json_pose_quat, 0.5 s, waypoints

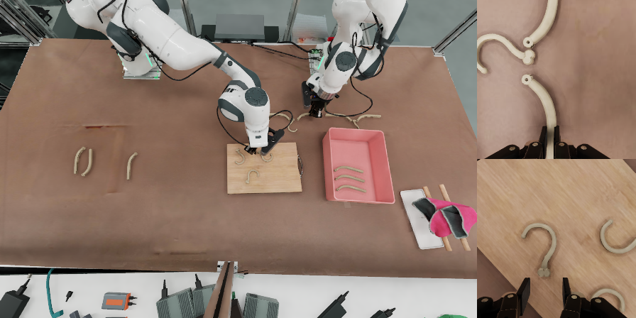R 494 112 56, 9 10 -99, 75 -66 0, 41. L 287 391 26, -4 0 -100, -100 -2 4, 11. Camera 839 27 932, -32 0 -95, -1 100 0
{"right": {"position": [0.494, 0.112, 0.056], "rotation": [0.029, -0.908, -0.413, -0.063], "gripper": 0.041}, "left": {"position": [0.287, 0.391, 0.026], "rotation": [0.015, 0.713, -0.701, -0.012], "gripper": 0.011}}

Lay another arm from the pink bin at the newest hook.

{"right": {"position": [0.497, 0.121, 0.047], "rotation": [0.028, -0.912, -0.405, -0.062]}, "left": {"position": [0.286, 0.385, 0.027], "rotation": [0.014, 0.712, -0.702, -0.012], "gripper": 0.000}}
